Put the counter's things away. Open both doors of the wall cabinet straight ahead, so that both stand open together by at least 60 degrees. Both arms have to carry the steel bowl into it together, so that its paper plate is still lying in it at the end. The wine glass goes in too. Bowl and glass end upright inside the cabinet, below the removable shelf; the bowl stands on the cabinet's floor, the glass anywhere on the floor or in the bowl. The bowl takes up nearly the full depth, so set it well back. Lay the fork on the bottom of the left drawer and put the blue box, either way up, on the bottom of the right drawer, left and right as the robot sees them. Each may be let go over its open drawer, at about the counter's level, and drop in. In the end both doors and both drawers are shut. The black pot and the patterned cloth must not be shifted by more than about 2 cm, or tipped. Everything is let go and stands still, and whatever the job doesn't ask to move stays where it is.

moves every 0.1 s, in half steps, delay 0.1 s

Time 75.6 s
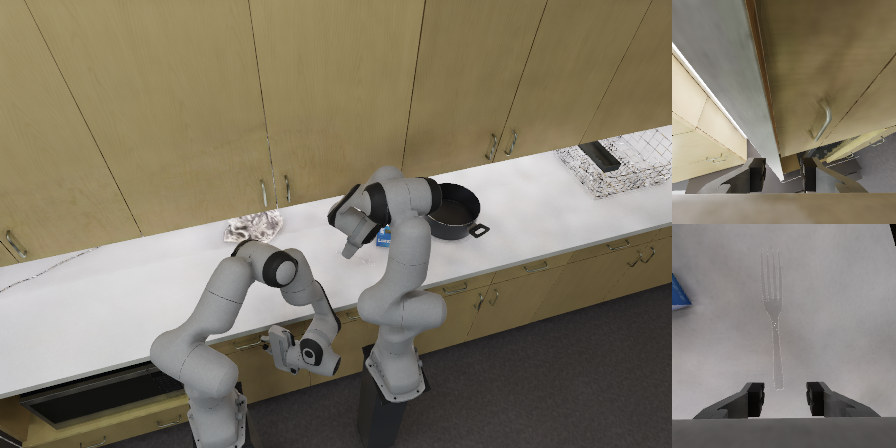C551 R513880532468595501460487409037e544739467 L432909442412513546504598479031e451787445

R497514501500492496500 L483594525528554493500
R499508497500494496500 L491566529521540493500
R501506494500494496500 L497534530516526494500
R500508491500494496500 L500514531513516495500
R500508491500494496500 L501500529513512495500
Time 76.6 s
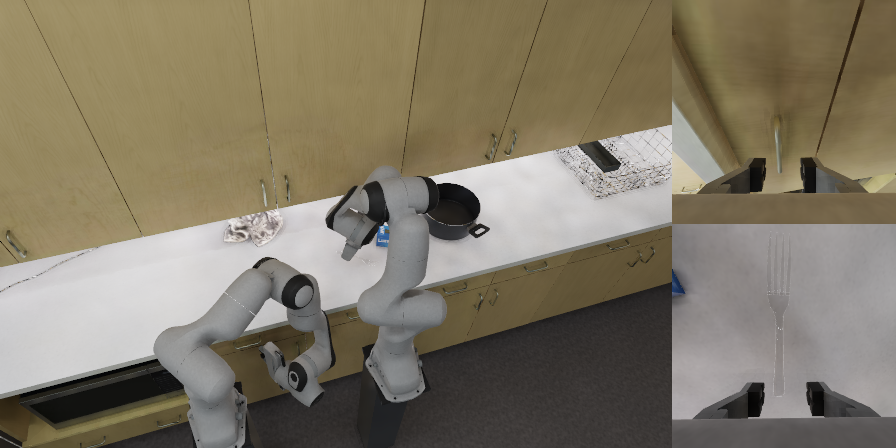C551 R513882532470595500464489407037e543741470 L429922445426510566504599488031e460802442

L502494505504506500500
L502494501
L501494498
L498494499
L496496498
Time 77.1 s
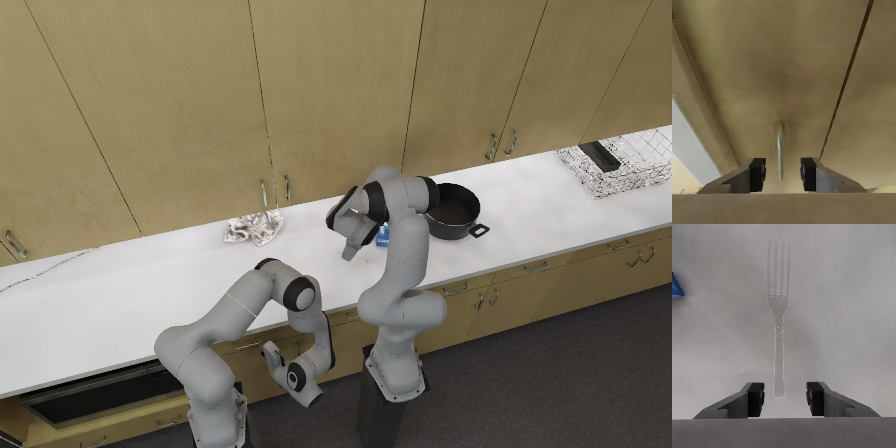C551 R513882532470595500464489407037e543741471 L430922445428509568504599491031e461802441

L496496498
L496498498
hold
hold
hold
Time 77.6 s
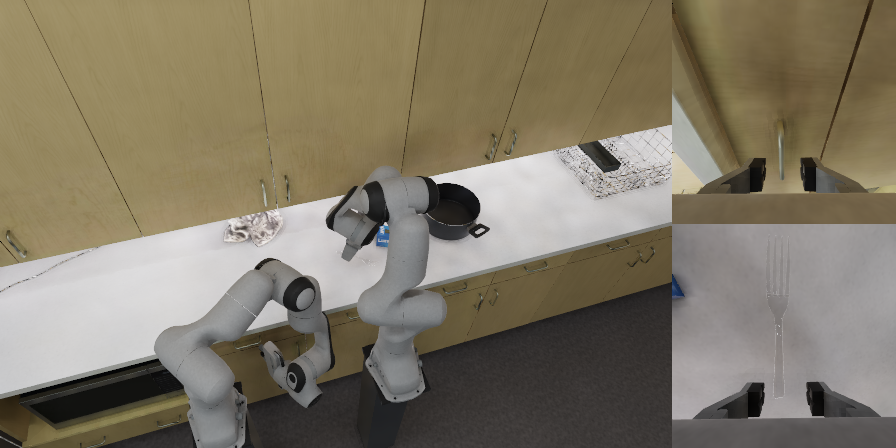C551 R513882532470595500463489408037e543741470 L429922445428509569503599490031e461802441

hold
hold
hold
hold
hold
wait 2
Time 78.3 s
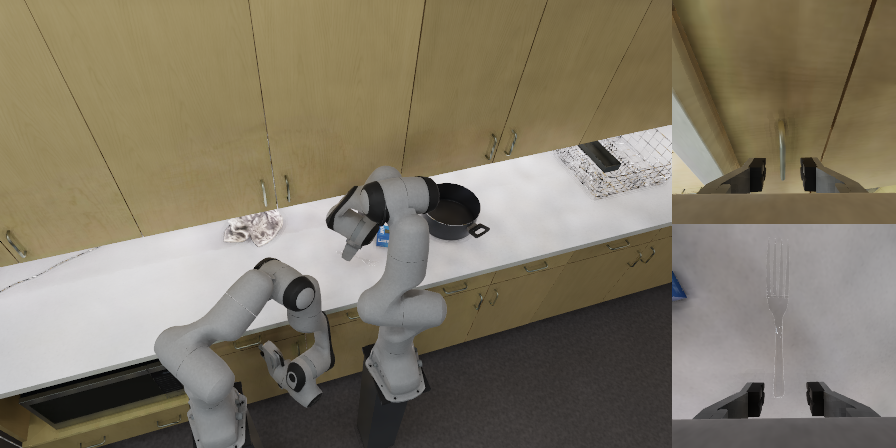C551 R513882532470595500463489408037e543740470 L429922445427509568503600491031e461802441

hold
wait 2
R503506499498496499500 L496502505502502501500
R505510498498492499500 L489504513504504502500
R510516498497488501500 L478502523505506503500
R514522498496484500500 L468502529507506503500
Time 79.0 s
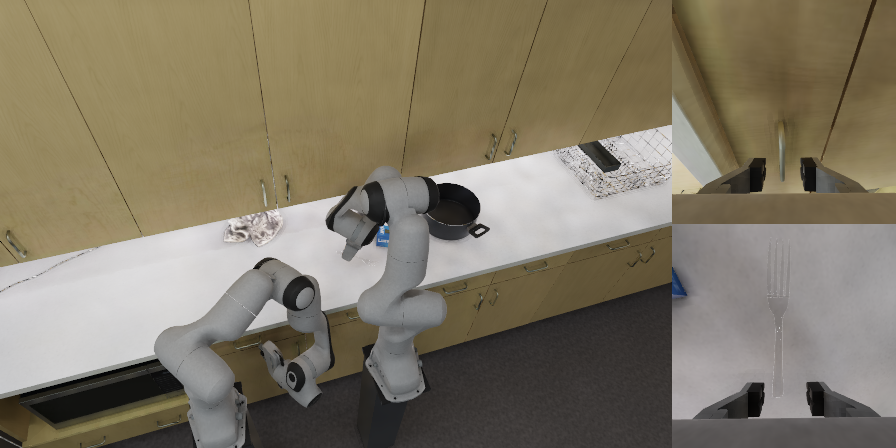C551 R513882532471596500466489407037e543741470 L429922446428509569503600491031e460802441

R516532499496486500500 L465502532505504503500
R513540500495488502500 L465504532
R508548502496492503500 L469506527
R506552505496494503500 L473506523
R504550511498494504500 L481506515
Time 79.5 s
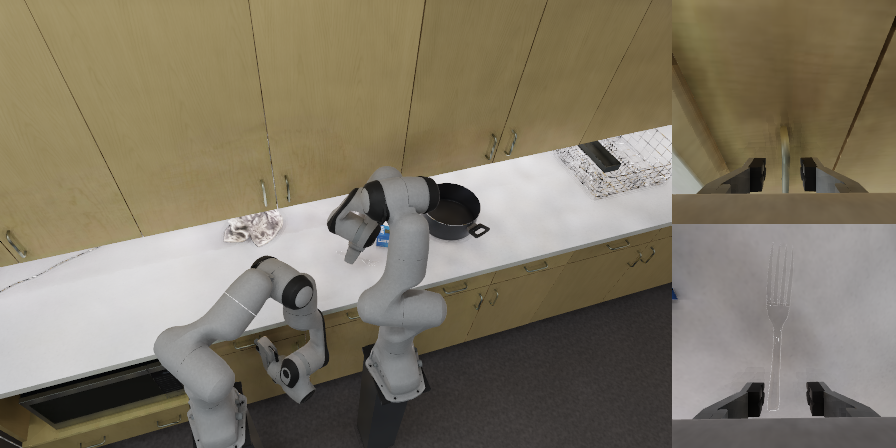C551 R515886529471596496470487406037e544742472 L424921452430506571502600493031e459802443

R501548516 L488506507
R502538519 L494508504
R500530518 L495508502
R500522518 L496506503
R500518518 L496506503
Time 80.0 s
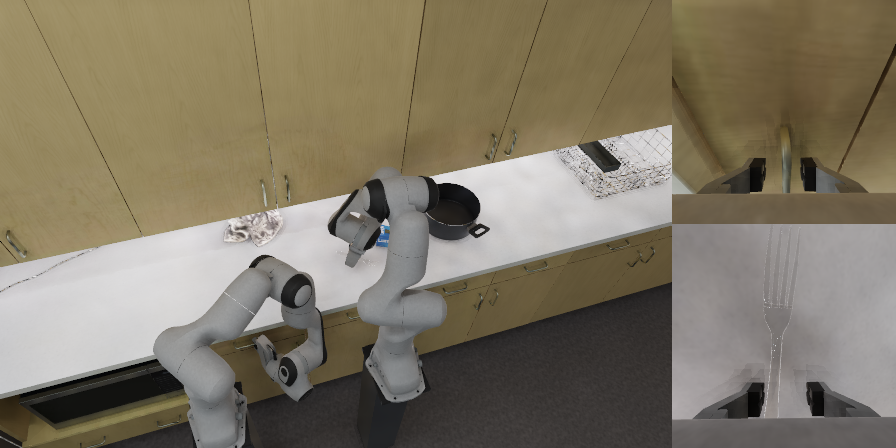C551 R515890529471596495471486405037e544745476 L423922452429506571502600493031e458802443

R501516516 L496506503
R501516516 L496504503
R500516513
R500512509
R500508504 L504502500
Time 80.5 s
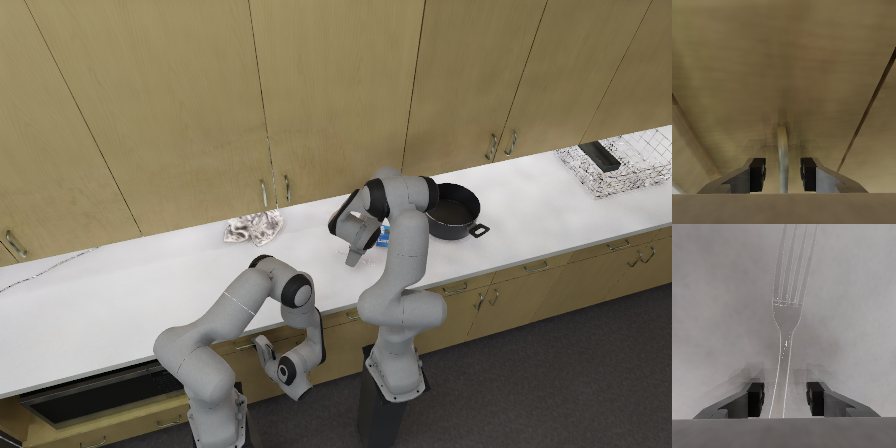C551 R515891531471595495472487405037e545746477 L422922453429507570502600493031e458802443

L504502500
hold
hold
hold
hold
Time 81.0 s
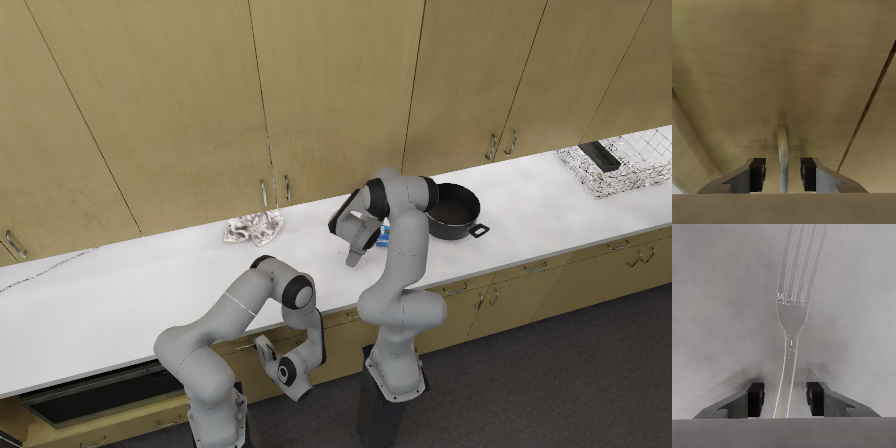C551 R515892532470595496472487405037e545747479 L422922453430507571502600493031e459802443

hold
hold
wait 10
R498498499501500498463 L500498500500498500470
R498498499501500498463 L498498499500498500470
R498498499501500498477 L498498499500498500485
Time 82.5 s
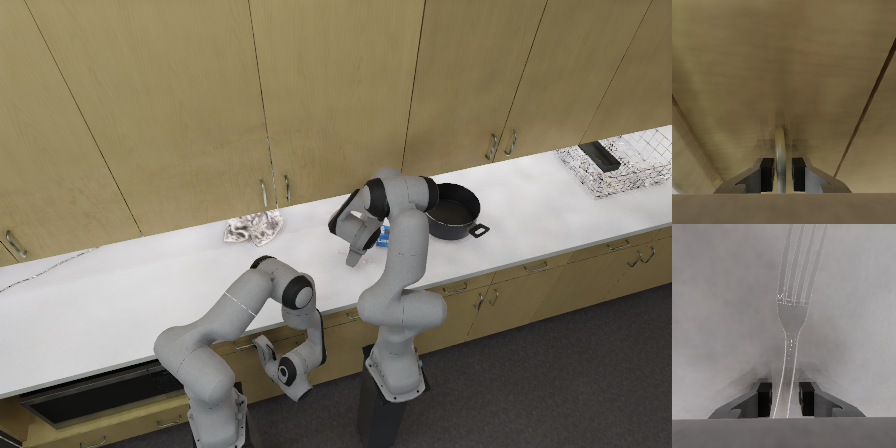C551 R515892532470595496472487405010e545747479 L422922453430506571502600494008e459803443

R499498497500500500490 L499500497498498499493
R501498498500500500490 L499500497497498501493
R501498498500502500490 L499500497497498501493
hold
hold
hold
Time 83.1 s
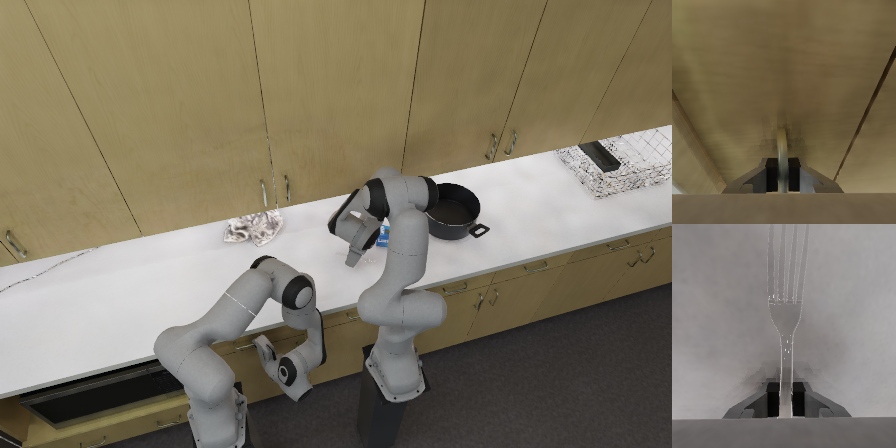C551 R515892532470595496472487405010e545747478 L422922453430506571502600494008e459803443

hold
hold
hold
hold
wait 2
R501486498503498499490 L505500485
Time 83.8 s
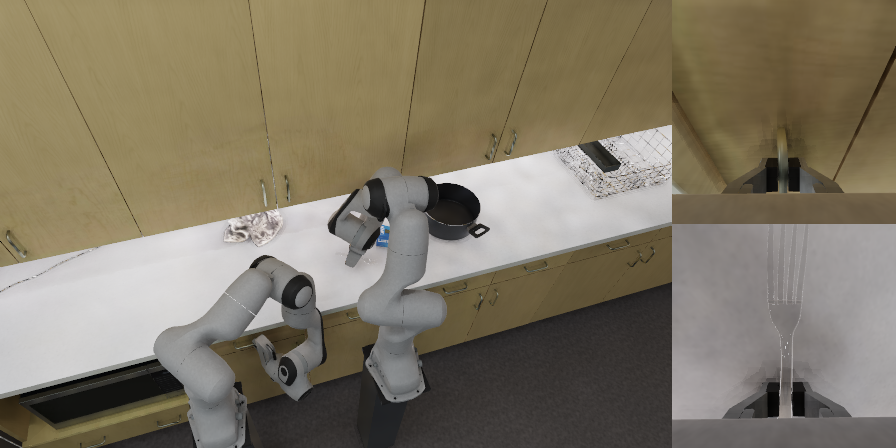C551 R515892531470595496472487405010e545746478 L422922453429506570502600493008e459803443

R501472498505498498490 L509502471500502500493
R494452488509496495490 L520500436
R486436478512492494490 L529500403
R462436455507488495490 L538500374
R440440436504484497490 L544500357504508502493
R408456409496480500490 L544500357504510502493
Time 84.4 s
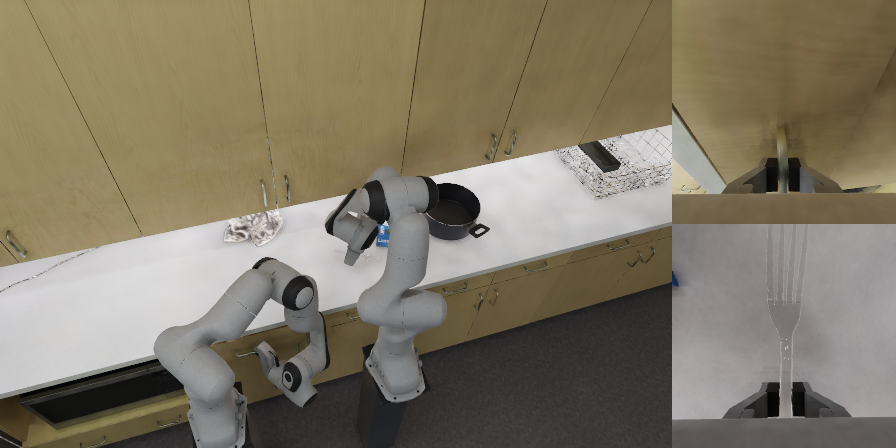C551 R512884529472596500475492403010e543742472 L425922442426508567503600491008e460804441

R384468391488476501490 L542500367506512501493
R369482379482472505490 L533500398506512501493e553536441
R362490376477470507490 L522500431508510502493e541530451
R360494379473470509490 L512500466510510503493
R361496384471470510490 L504500491512508503493
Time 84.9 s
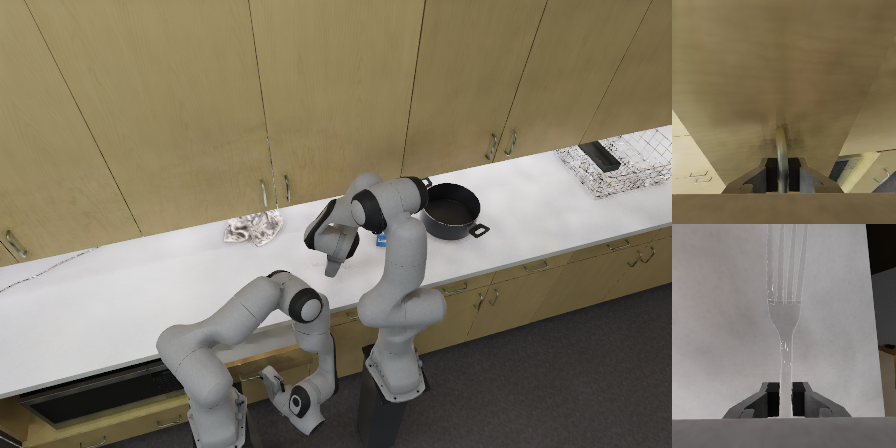C551 R487880507471595487494485401010e534737462 L432922420427510568503599488008e468808434

R360496386469470509490 L501500503513508502493
R355496390466470510490 L499500506511508501493
R349496394465470512490 L499500506511508501493
R346498395463470511490 L499500506511508501493
R346498395463472513490 L499500506510508503493
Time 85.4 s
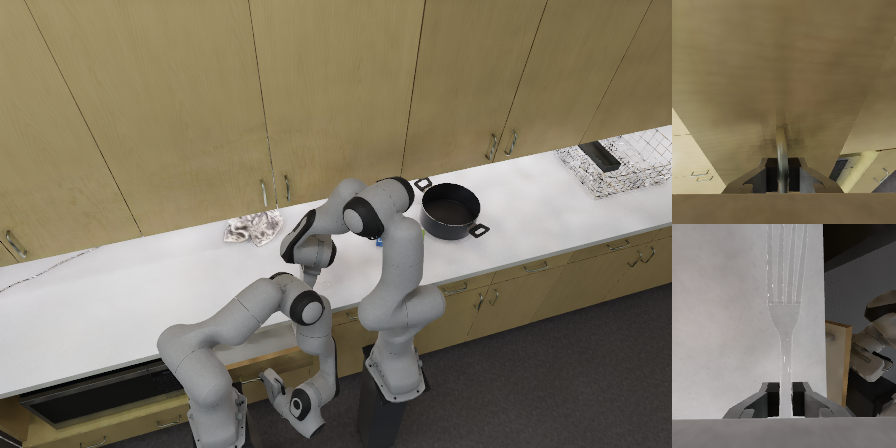C551 R462878484471589466514468406010e527738461 L432922420427509568503599490008e469809432

R346500395463472513490 L499500506508506502493
R346498395463472513490 L499500506505506503493
R347496393463472513490 L499500506
R346496390463474511490 L500500504
R349496389463474511490 L500500504
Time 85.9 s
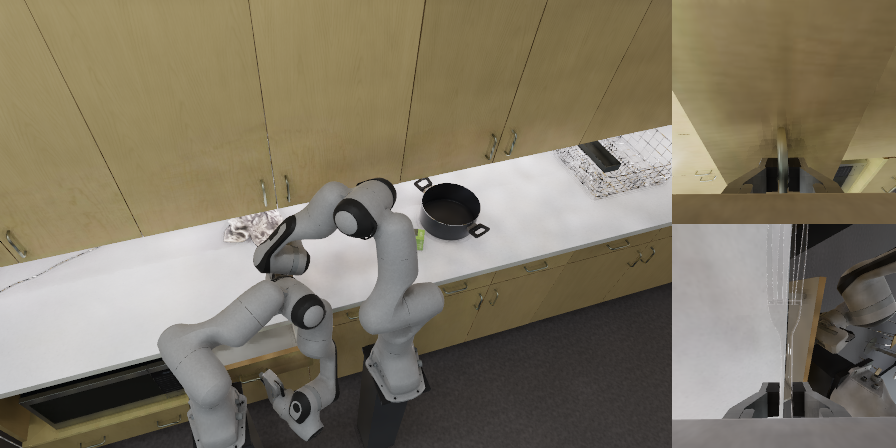C551 R436875462473579445532454417010e517744464 L432922420430506571502600494008e470811431

R353502389468476511490 L500500504
R358506389471478510490 L500500504
R380514400479482507490 L500500504
R399520411483484507490
R424538437489490504490
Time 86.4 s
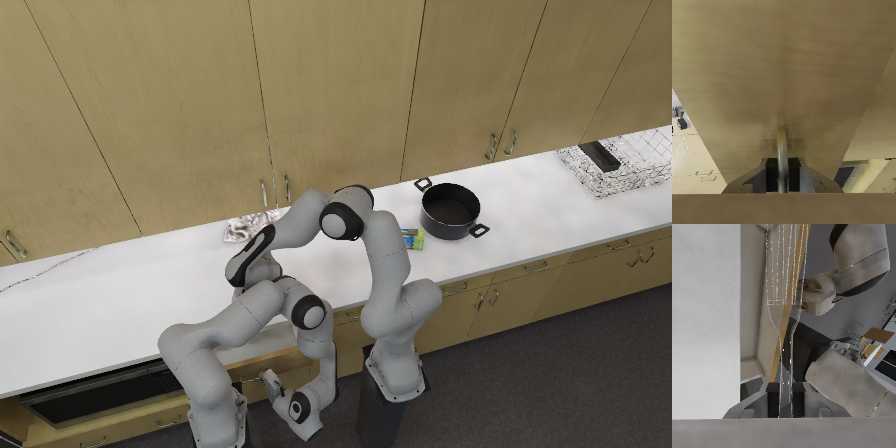C551 R414873439476569432545446429010e506752467 L432922420430505571501600494008e470811431

R442552459495494502490e442564514
R459560485
R469560500499500502490
R476548508
R481534513
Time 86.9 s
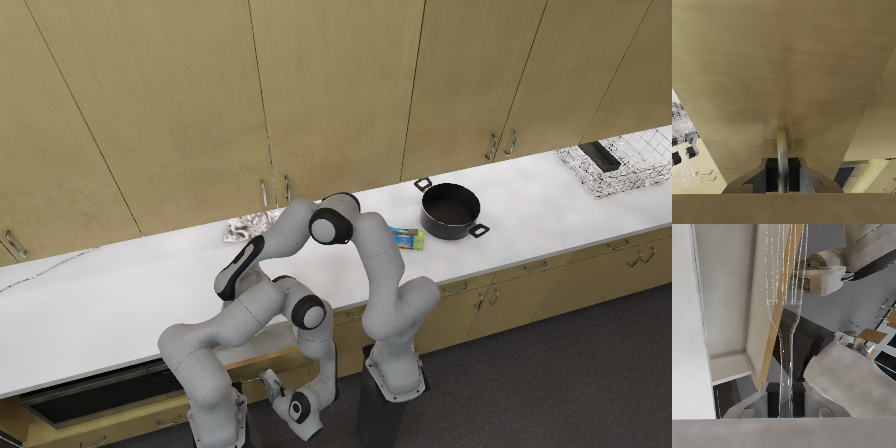C551 R408879432477568430546445431010e499758468 L432922420430505571501600494008e470811431

R482524514
R485520513
R486518511
R489516510
R493514505
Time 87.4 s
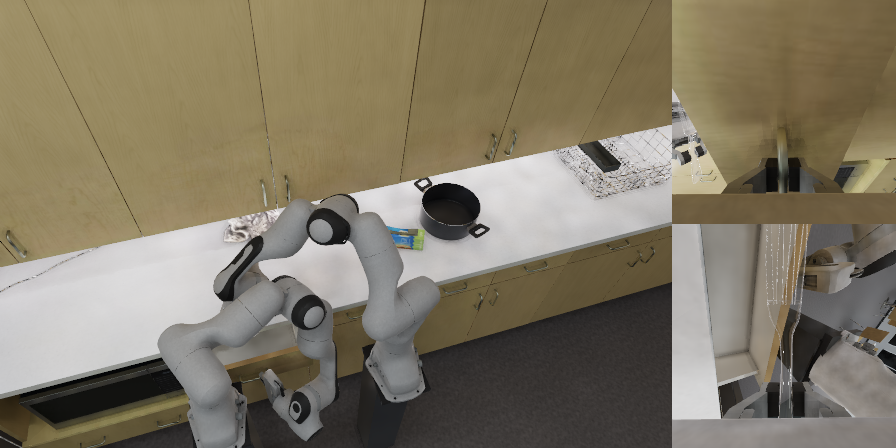C551 R406881434476568430547445430010e498761469 L432922420430505571501600494008e470811431

R497508501
hold
hold
R503496499
R502494501
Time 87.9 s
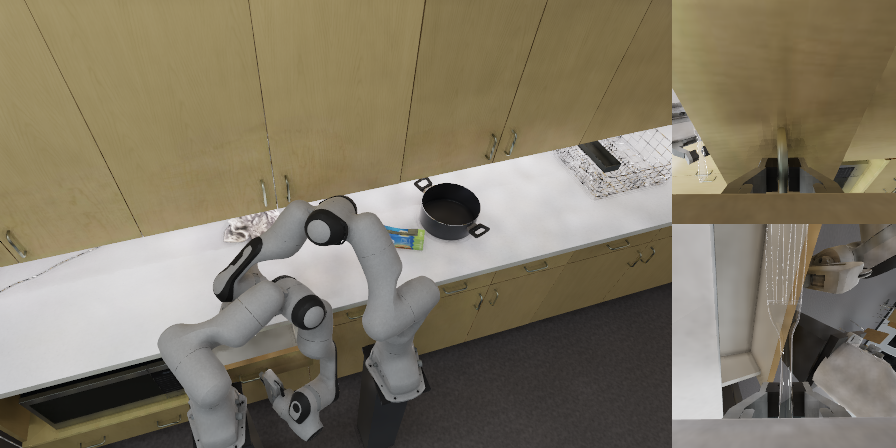C551 R405883434476567430548446431010e497763470 L432922420430505571501600494008e470811431

R502494501
R502496501
R503496499
R504496500
R504496500
R503496499
R503496499
R504496500
R504496500
R504496500
R505498498
R505498498
R505500498
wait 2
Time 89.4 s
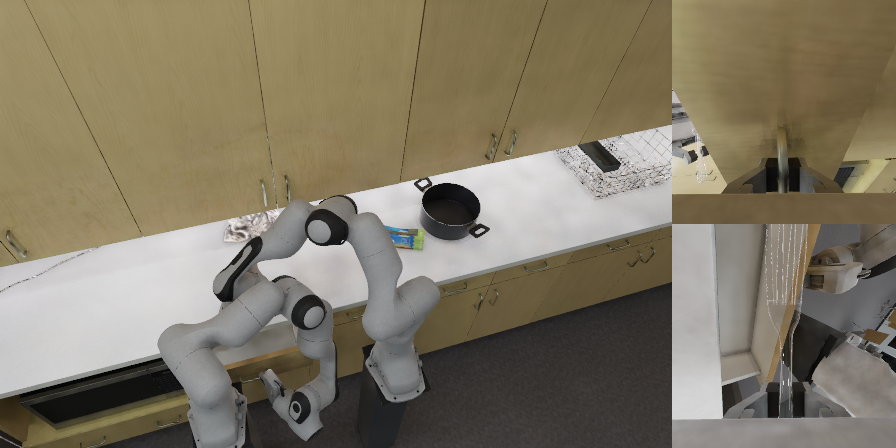C551 R406882434476567430548446431010e497763470 L432922420430505571501600494008e470811431

hold
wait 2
R497500501500500500530 L500500500
R496498503500500500530 L500500500500500500493
R497492505501496507528
R500488509501492512506
